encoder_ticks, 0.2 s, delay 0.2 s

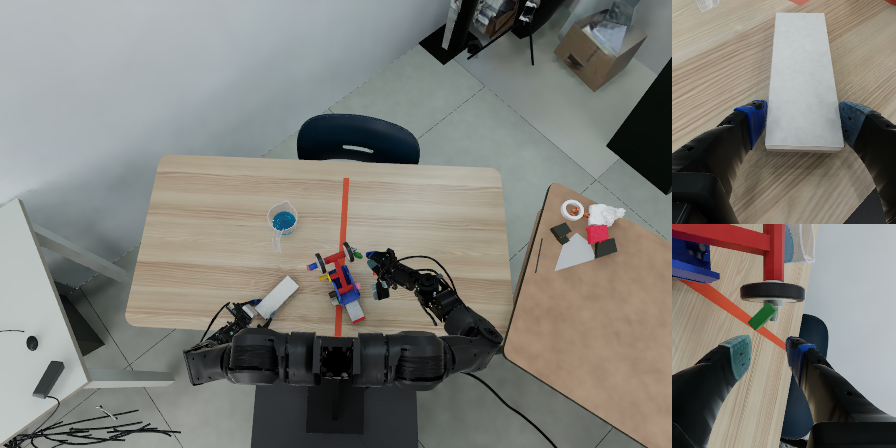R joints 16 51 -56 81 -37 -8 25, 290 -90 141, 51 76 -39, 42 18 89, 24. L joints 2 -44 65 38 -30 -14 -61, 162 221 27, 67 -60 -44, -67 -74 -1, 50. Camera -41 -6 1324, 35 1 -94, 2 -100 -1
2235,2630,1405,2965,1625,1954,2336,24,2071,1545,2789,2484,1705,1888,1353,50

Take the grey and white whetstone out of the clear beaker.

2235,2630,1405,2965,1625,1954,2336,24,2067,1549,2789,2481,1706,1886,1347,8
